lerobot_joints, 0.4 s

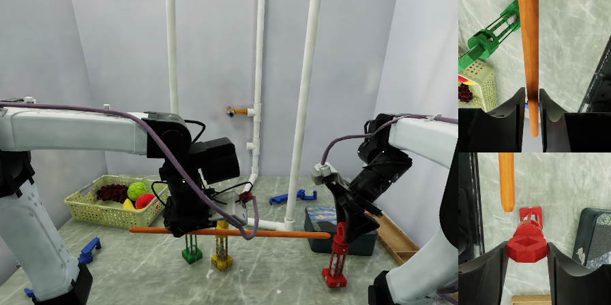R joints -6 66 60 -88 -33 -98, 155 -256 161, 1 55 -84, 100 3 3, 37. L joints -75 80 72 -73 -19 18, 128 107 174, 37 -6 -93, -93 -1 -37, 12. Camera -321 -11 520, 94 3 -35, 3 -100 0
{"right_j1.pos": -5.6, "right_j2.pos": 65.5, "right_j3.pos": 60.1, "right_j4.pos": -88.3, "right_j5.pos": -33.2, "right_j6.pos": -98.1, "right_grip.pos": 42, "left_j1.pos": -74.7, "left_j2.pos": 79.6, "left_j3.pos": 72.2, "left_j4.pos": -73.4, "left_j5.pos": -19.2, "left_j6.pos": 18.4, "left_grip.pos": 13}

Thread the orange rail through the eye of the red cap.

{"right_j1.pos": -5.5, "right_j2.pos": 65.2, "right_j3.pos": 59.7, "right_j4.pos": -89.0, "right_j5.pos": -33.8, "right_j6.pos": -97.8, "right_grip.pos": 0, "left_j1.pos": -74.5, "left_j2.pos": 78.8, "left_j3.pos": 69.3, "left_j4.pos": -69.9, "left_j5.pos": -21.4, "left_j6.pos": 17.9, "left_grip.pos": 0}
